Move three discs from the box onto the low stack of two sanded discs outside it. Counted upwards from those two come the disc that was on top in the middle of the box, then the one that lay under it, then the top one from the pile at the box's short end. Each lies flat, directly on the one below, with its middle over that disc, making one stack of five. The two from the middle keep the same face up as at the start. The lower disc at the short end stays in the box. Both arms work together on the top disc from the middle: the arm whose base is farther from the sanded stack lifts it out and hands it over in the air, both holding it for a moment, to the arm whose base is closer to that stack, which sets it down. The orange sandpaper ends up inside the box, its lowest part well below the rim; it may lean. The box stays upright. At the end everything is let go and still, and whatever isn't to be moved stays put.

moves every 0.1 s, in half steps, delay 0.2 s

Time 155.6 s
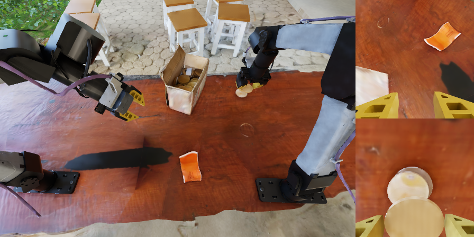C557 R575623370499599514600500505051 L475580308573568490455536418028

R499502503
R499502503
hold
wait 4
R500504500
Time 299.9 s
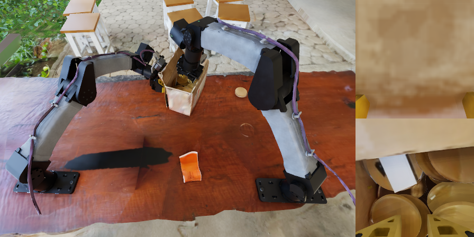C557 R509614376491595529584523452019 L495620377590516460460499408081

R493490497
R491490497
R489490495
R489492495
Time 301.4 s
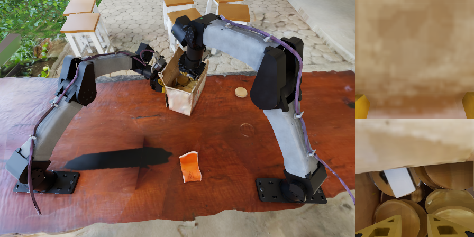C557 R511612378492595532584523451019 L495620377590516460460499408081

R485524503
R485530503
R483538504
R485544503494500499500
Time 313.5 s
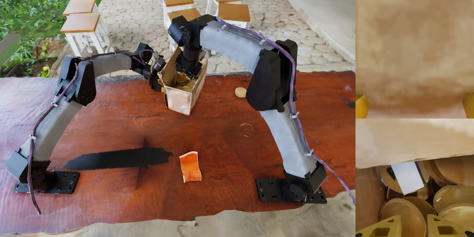C557 R507612379491594533584525452019 L494620378591516461460499408081

R485478506507498507500
R485480506507498507500
R485480506506498505500
R487480506506498505500
R487480506506498505500
R487482506505498507500
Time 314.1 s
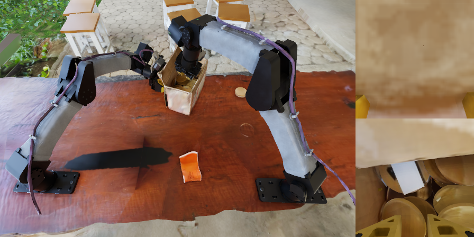C557 R507612379491594533584525452019 L494620378591516461460499408081

R487482506505498507500
R489484505505498507500
R491486504503498505500 L502500496
R491488504503498505500 L502500496
R491488504503498505500 L502500496
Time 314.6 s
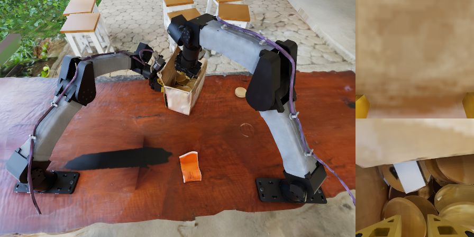C557 R507612379491594534584526452019 L494620378591516461461499408081

R491488504503498505500 L502500496
R491488504503498505500 L502500496
R491488504503500505500 L502500496
R491488504503500505500 L502500496
R491488504503498505500 L502500496
R491488504503498505500 L502500496
R491488504503498505500
R492488503503498505500
R492490503503498505500 L503498498
R492490503 L503498498
R492490503 L503498498
R492488503 L503498498
R491486501 L503498498
R490486500 L503498498
R490484500 L503498498
R491482497 L502498499
R491482497
R489480495 L503498498
R489480495501496504500
R490478492 L502498499
R489478491 L503498498
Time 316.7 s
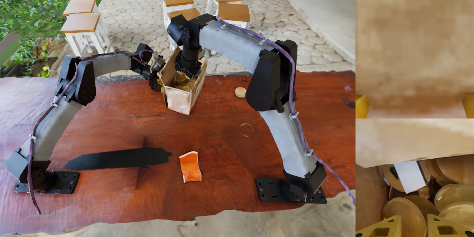C557 R507611379491593534584526452019 L494620378591516461461499408081

R490484490 L502498499
R489486488 L502496499
R489486488 L502498499
R492488488
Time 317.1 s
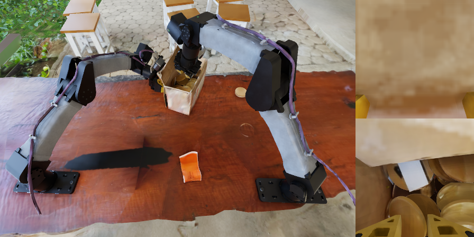C557 R506610379490593535584527453019 L494620378591516461461499408081

R492488488
R492490488 L502498499
R492490488 L503498498
R492490488
R492490488
R492490488
R492488488
R492488488496496505500 L502498499
R492488488496496505500 L503498498
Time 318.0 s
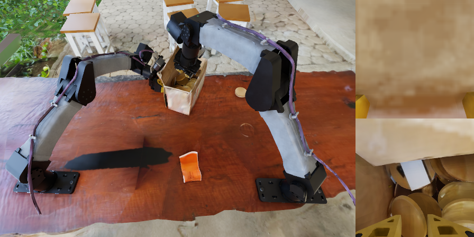C557 R506609379490593536584527453019 L494620378591516461461499408081

R493492490495496506500 L502498499
R495492489493496507500 L502498499
R495494489493494507500 L502498499
R496498488490494507500 L502496499
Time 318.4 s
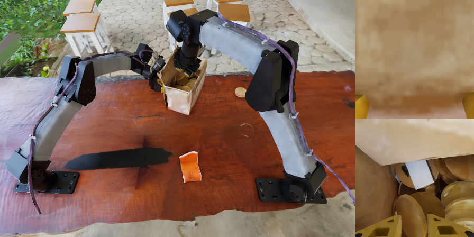C557 R505608380488592537584529454019 L494620378591516461461499408081

R499500488490494507500
R499500488490494507500
R505508487489496505500
R510512486487496502500
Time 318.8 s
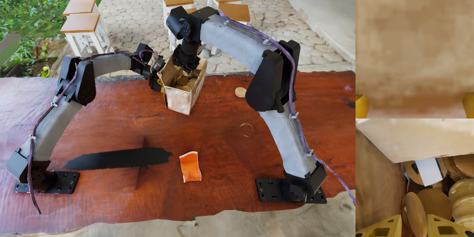C557 R503605380484591538583533455019 L494620378591516461461499408081

R516516484486496500500
R519516485484496499500
R517516486484496501500 L503496501
R517514486484496501500
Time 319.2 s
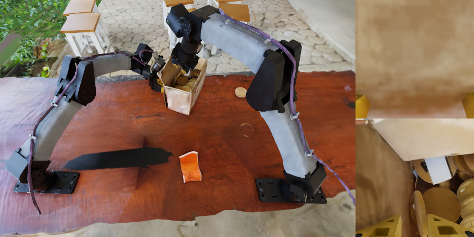C557 R502604381481590539582536456019 L494620378591516461461499408081

R515514487484496501500 L503496501
R517514486486496500500
R518516487487496499500
R521518488486496497500
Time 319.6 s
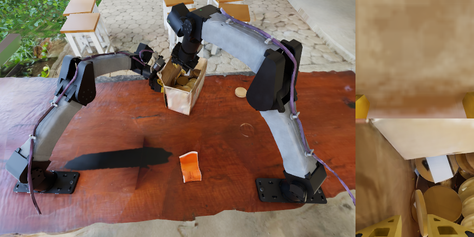C557 R502604380479590537582537456019 L494620378591516461461499408081

R521518488488496496500
R521518488488498496500
R521518488491500494500
R519518489490500492500
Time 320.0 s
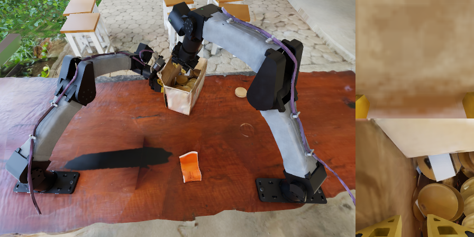C557 R501604380476590535582539457019 L494620378591516461461499408081

R519516489493502493500
R517514493494502492500
R517514493494502492500
R517512493494502492500
